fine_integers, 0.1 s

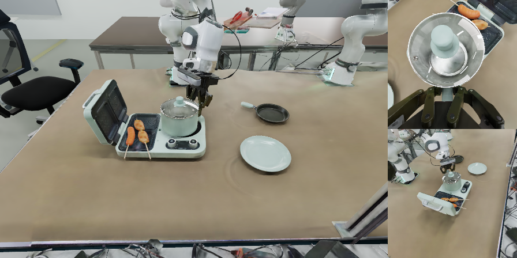R 491 60 97, 16 -19 -97, -75 -66 0, 26. Camera 1247 35 619, -77 2 -64, 2 100 0
49091,5981,9689,27440,-12449,3469,2599

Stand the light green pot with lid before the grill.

48886,5782,12144,27579,-12361,3460,1
